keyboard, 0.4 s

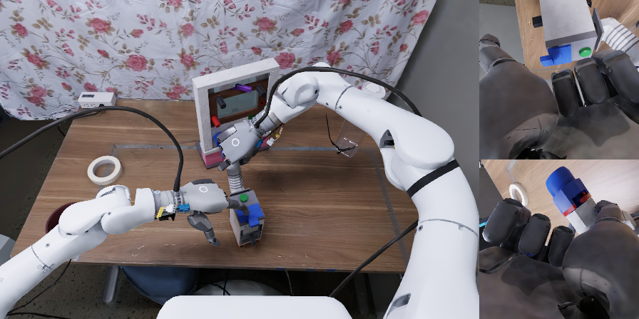R -6 744 531, -13 94 30, 95 3 31, 37, tips -41 -144 234, -38 -193 236, -13 -144 135, 8 -147 132, 29 -154 129. L -18 743 329, 26 96 -6, 66 -14 74, 92, tips -72 115 224, -75 225 222, -25 147 126, -5 153 128, 13 161 121. Camera 968, 1 81 59, 100 -2 0

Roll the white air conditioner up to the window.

R> x37 L> d18 w20 i9 e9 j10 z3
